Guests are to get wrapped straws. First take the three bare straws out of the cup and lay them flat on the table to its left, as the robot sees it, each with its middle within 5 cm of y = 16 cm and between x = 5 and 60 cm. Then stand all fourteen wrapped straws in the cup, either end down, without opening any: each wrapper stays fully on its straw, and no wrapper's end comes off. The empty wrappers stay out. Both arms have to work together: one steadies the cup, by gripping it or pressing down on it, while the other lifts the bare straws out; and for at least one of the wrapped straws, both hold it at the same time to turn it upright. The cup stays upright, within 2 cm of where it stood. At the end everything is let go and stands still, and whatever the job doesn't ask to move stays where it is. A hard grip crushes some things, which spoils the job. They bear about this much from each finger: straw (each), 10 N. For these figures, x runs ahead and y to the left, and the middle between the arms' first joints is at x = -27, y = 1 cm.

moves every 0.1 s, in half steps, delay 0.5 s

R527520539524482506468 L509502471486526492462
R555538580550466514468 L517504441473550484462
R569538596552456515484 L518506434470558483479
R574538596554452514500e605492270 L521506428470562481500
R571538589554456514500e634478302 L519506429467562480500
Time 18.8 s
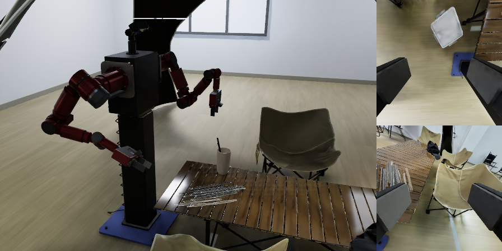C520 R453678601586542471481474405070e331641631 L545675794497600499462498408070e504653815

R573536582554462514500 L516506432468562482500
R572530580560474518500 L516508432468562482500
R573524571557484522500 L512508434470562481500e503498508
R575520577562494524500 L510506435468562482500e507494502
R578514572563502526500 L509504431466562483500
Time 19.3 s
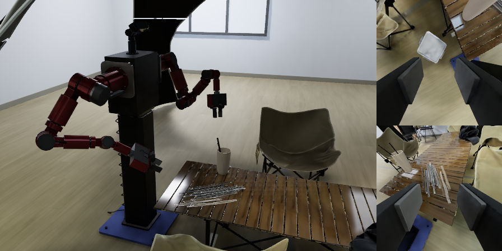C520 R469689627580554528516526405047e349641592 L550676776506595470419487442042e502654818

R573506577565510532500 L506504436468562482500
R572504580565516538500 L502504437468562482500
R565502585568524545500 L502504435468560482500
R562500586569532549500 L502504435468562482500
R560496587570536551500 L501502438470560481500
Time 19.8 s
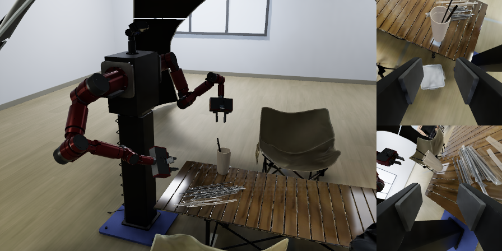C520 R487696650564537567513581443047e389636573 L553678757493580441400496505042e505652821

R557496586571534553500 L502498442470556483500
R559492585572534552500 L501496457479538491500
R560494587573536554500 L502492470489522493500
R557494586570536551500e508550610 L500496487494510496500
R559492585570536551500e521532609 L500494496
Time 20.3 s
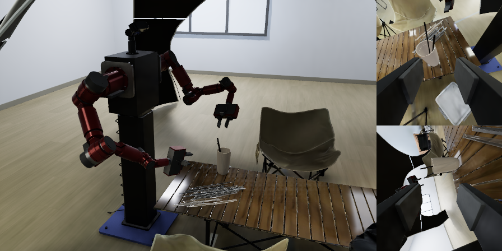C520 R505697670571522567464593508046e411645586 L553680740466563430422523558042e515641816

R556492582569534549500
R556492577564532547500
R539494558544520533500
R523490539526512518500
R513496517512506508500
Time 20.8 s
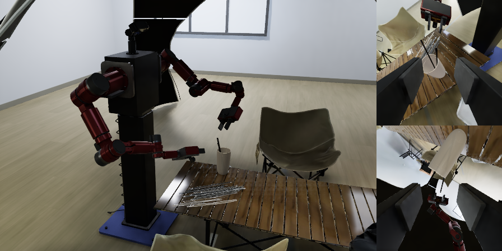C520 R523697693583520552445530578046e418656612 L553680734456558432437534570042e524627807

R503496508
hold
hold
hold
hold
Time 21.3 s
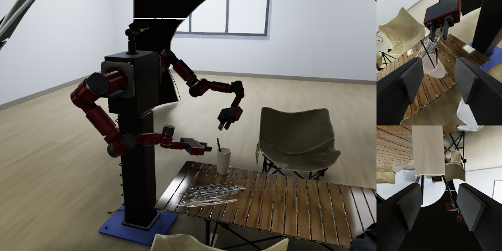C520 R530696703585525546454493589046e425656626 L553680734456558432437534570042e523627806

R510500503501504504460 L491510482500500500477
R517500506504508505460 L481518466500498500477
R521498511504510505476 L475522460501498502491
R521500511503510508500 L471526457
R522498513502508506500 L474524458
R524498513502508506500 L475524460
R526502514503506503500 L476524464
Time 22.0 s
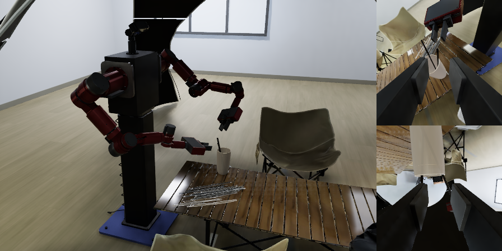C520 R533696703587526542459490591008e427654629 L551682729457558431436534569021e522628804

R529504515503502501500 L477524468
R527508516 L480520475
R528508513 L484516480
R519510512 L492510490
R510510511 L497502499
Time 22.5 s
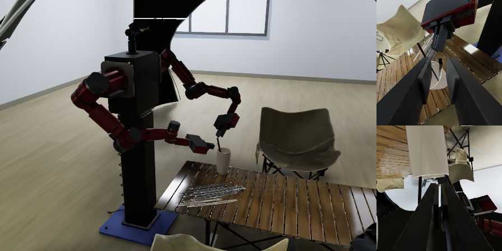C520 R539697706588529537466487593003e431651637 L545688719457558431436534569019e519631800

R504506505
hold
hold
hold
hold
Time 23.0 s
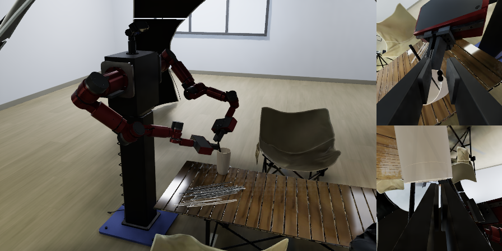C520 R544699708588530537466486593002e433648647 L542691715456558431436534569019e518631796

R500502500
hold
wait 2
R500506500
R500508500
R499504503
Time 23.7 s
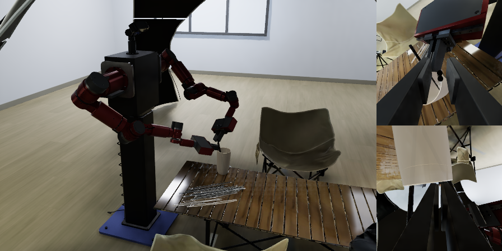C520 R544700708588530537466486593002e433647649 L542691715456558431436534569019e518632796

hold
hold
hold
hold
hold
hold
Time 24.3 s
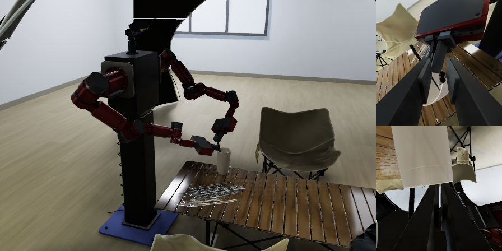C520 R545700709588530537466486593002e433647650 L542691715456558431436534569019e517632797

hold
hold
hold
L498502501
R500500500 L495502504
L495502504500498500487
L499502503500498500487
Le502496499
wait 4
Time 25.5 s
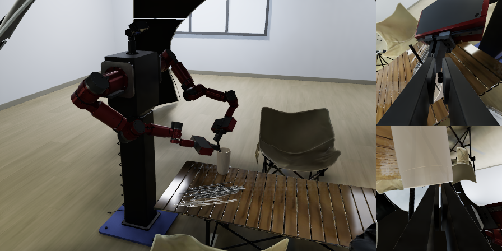C520 R544700709588530537466486593002e433647650 L542691716457558431435534568005e516634798

hold
R499502498
hold
L498494501
L497488503
L492458512
L486430520
L483410528
L481394530
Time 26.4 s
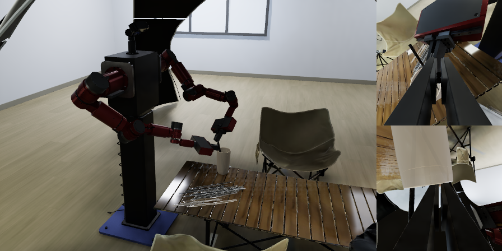C520 R544700709588530537466486593002e433647650 L541691716457558431435534568005e516636799

L479388531
L479388531
L490422529510500503500
R502502499 L498452530517500506500
L515526529526498501500
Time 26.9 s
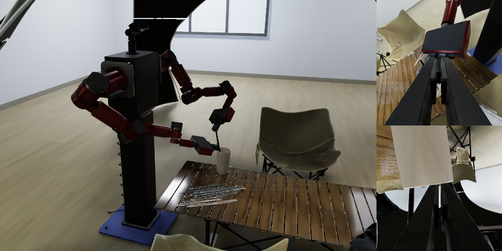C520 R544700709588530537466486593002e433647650 L537668722456558431435533569004e514640805

L527594528534498494500
L520622518514504463500e467546514
L513628506490512431500e426594542
L500632504483516425500
R500502500 L498634507484516421500
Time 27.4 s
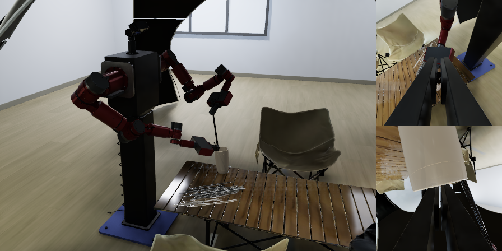C520 R544701709588530537466486593002e433647651 L536656729456565438435524572006e514641809

L499636509484514423500
L493636509483516425500
L485634501495516429500
L481632494512516434500
R500502500 L474610471530514453500
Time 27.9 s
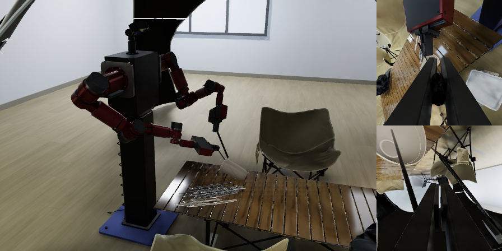C520 R545701709588530537466486593002e433647651 L543693731502576435472563573005e496657819

L470594460546506468500
L481566465524502483500
R500502500 L487556483
L498542501
L498526501
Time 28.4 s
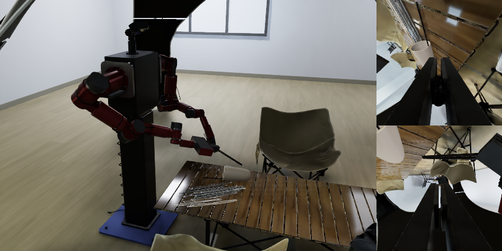C520 R545701709588530537466486593002e433647651 L542723730535570437521560578005e472668825

L500512500
R500502500
hold
hold
hold
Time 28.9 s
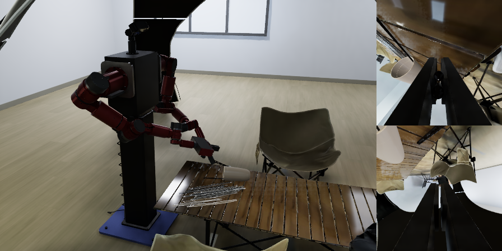C520 R545702709588530537466486593002e433647652 L540736726540573444526550583005e466669813

R500502500
R492498495 L500500500500500500514
R481494490 L500500500500500500514
R464488471 L500480500
R448486457 L500462500
R438488435498498501500 L500454496500500500512
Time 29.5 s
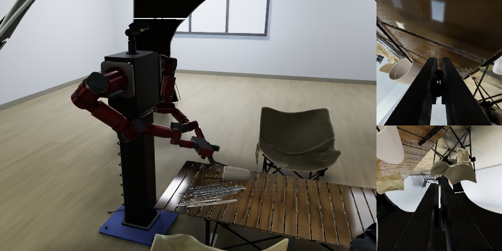C520 R544702709588530537465486593002e431649647 L540736726540573444526550583009e466669813

R433490427493494498500 L500452494500500500512
R430494409493490498500 L503464484499502498500
R427496401492488496500 L502480476501504497500
R427496395490488497500 L504494460510508492500
R425496395489488498500 L503504445517514487500
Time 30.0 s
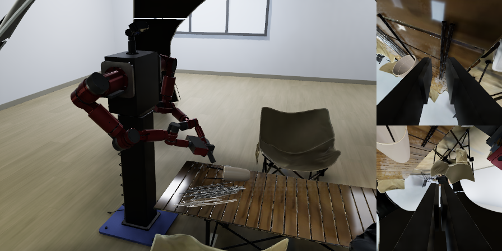C520 R533697702588530538464487592002e425654630 L540730726539573445525549583027e466669813

R432494397488488496500 L504506435518516485500
R434496403490490497500 L505506432519518482500
R454500427493494498500 L503508433522518484500
R469502452496496500500e476474458 L505508432522518484500
R487502477e496482478 L510508441516514486500
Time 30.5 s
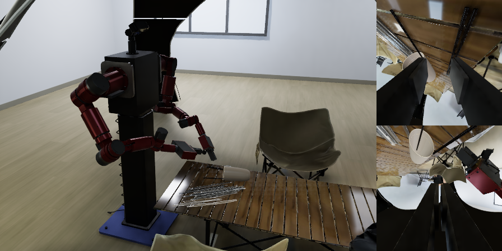C520 R512694676583530547452496588002e411653598 L540727716540576448535539585030e470667805

R499502492 L514512452513512489500
L520516473506506493500e543468467
L529518487503502497500
L521512499
L508498497
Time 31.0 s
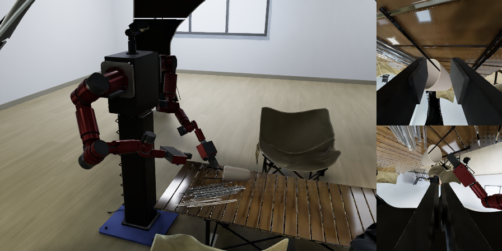C520 R502693663581531550447500585002e402647583 L542730701544578456551519584030e477661791

hold
hold
L519506499
L538512499499500498500
L542506497
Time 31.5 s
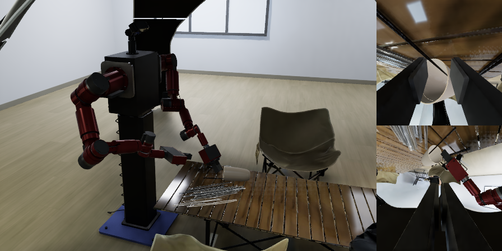C520 R503693663581531550447500585002e402646583 L546733697545578457554514583030e485654783

L533502498
L521498509499500498493
L511496524499502498493
L503504531
L502504529
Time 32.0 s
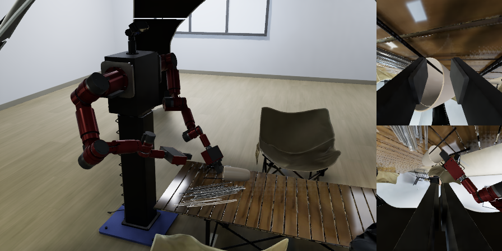C520 R503693663581531550447500585002e402646583 L552735697546578457554514583030e488652782

L502502529
L502502529
L502502529e505516537
L504502528e507514536
L504502518
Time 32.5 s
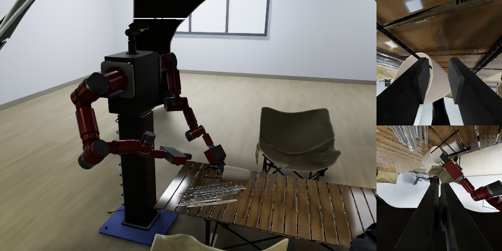C520 R503693663581531550447500585002e402646583 L555735703546577456554514583025e489654787

L500500506
hold
hold
hold
hold
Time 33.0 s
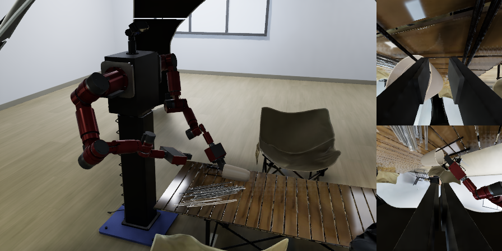C520 R503693663581531550447500585002e402646583 L555735709546577457554514583025e489657793

L496500500
L490498502
L472494504
L455492506502498499500
L437494498505496496482
L425496487508496493482
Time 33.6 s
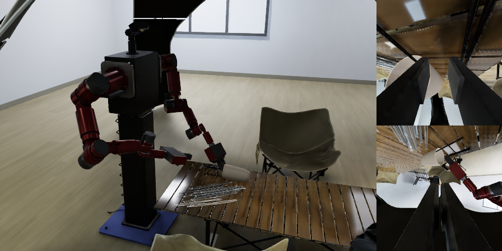C520 R503693663581531550447500585002e402646583 L555735709546577456554514583025e487658794

L418496479508496493500
L416494475508494493500
L424500479508494493500
L434508482505496496500
L453518488
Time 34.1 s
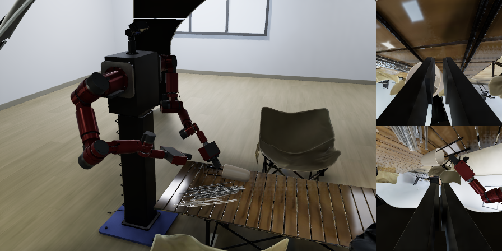C520 R503693663581531550447500585002e402646583 L541733708551577462552507585005e477662794

L468528493502500499500
L485518499
L496504500
hold
hold
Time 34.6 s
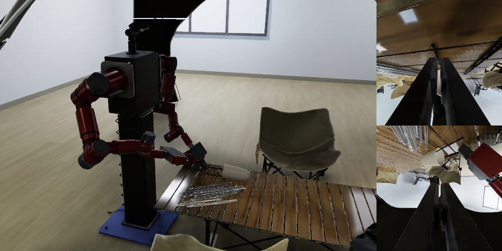C520 R503693663581531550447500585002e402646583 L525734704556576468549500587004e468663790

L503506497
L504510494
L507508495
L508506497
L510504498
L510502498
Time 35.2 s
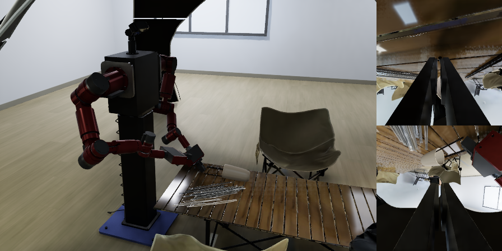C520 R503693663581531550447500585002e402646583 L523737704556576468549500587004e467662788

L515500494
L519500493
L523500494
L523500494
L523498494
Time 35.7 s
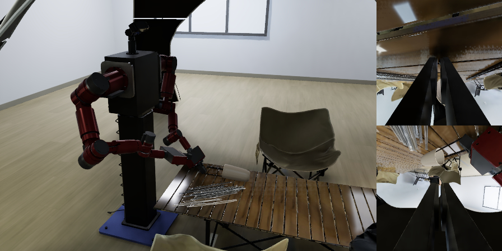C520 R503693663581531550447500585002e402646583 L525738703556576468549500587004e470661786

L523498494
L521500492
L517498494
L509498497
L504498499
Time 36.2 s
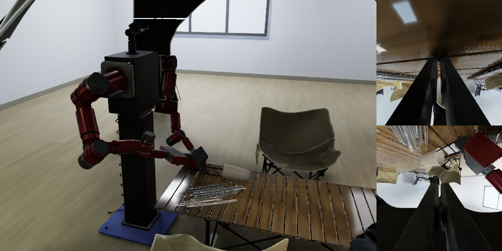C520 R503693663581531550447500585002e402646583 L531739701556576468549500587004e474658783

L508484504498500501525
L514470508497500503525
L532476518494496507510
L549482523493494509500
L555486522493494509500
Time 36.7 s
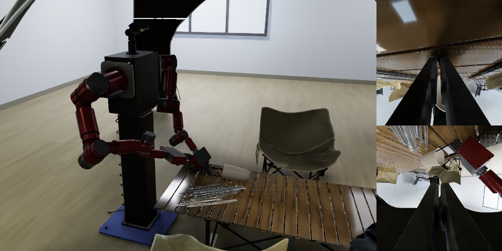C520 R503693663581531550447500585002e402646583 L534739700556576469549500587004e477656782

L556488520492494507500
L548498508495498504500
L540506498e541478491
L523504498
L509498501
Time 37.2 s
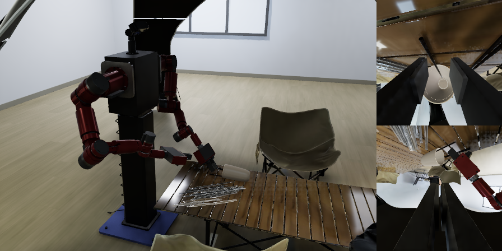C520 R503693663581531550447500585002e402646583 L544733704552579466546509588029e480658786

hold
hold
L518504496
L534510489500498500500
L538504488
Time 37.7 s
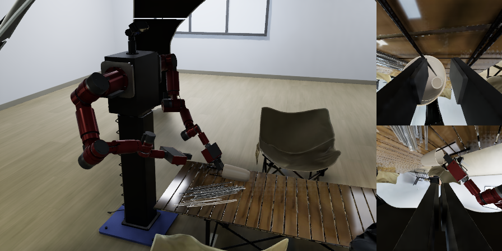C520 R503693663581531550447500585002e402646583 L551733705551579465546510588029e486655785

L534498488
L519498493500500500477
L508496497500500500477
L500500500500500500492
hold
hold
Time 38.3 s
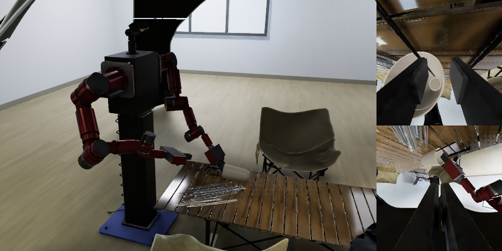C520 R503693663581531550447500585002e402646583 L557735703551579465545511589029e491649781

hold
L500500500500500500506
hold
hold
hold
